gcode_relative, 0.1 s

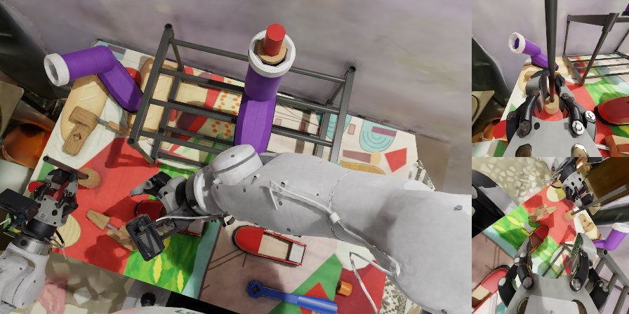R 238 177 210, -33 68 -66, 65 67 37, 82. L 258 386 130, 100 -9 0, -9 -100 1, 10. Camera 221 -5 960, 21 7 -98, 30 -95 0

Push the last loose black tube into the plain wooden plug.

T1 G91 G1 X0.0 Y0.0 Z0.0 A0.0 B0.0 C0.0 S81.3
T2 G91 G1 X0.5 Y-0.1 Z-2.4 A0.0 B0.0 C0.0 S0.0
